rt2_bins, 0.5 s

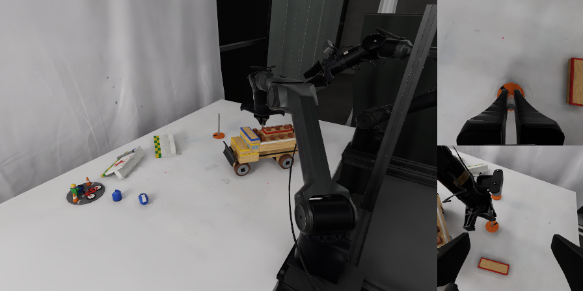R 228 -267 256, 80 22 -55, 33 -94 11, 100. L 354 -184 93, 13 -50 -86, -97 -25 0, 7. Camera -47 715 497, 50 -73 -47, -83 -56 0

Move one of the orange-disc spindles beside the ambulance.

0 128 128 128 128 128 128 0 128 128 121 128 128 128 255
